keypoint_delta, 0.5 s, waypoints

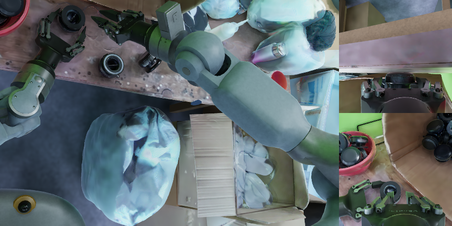R 277 757 345, -44 77 47, 73 0 69, 25. L 239 843 358, 43 24 87, -89 0 45, 73. Camera 858, 53 84 14, 85 -53 0

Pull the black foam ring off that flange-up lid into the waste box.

R477547521498500496505500502 L501501500547501476451501525
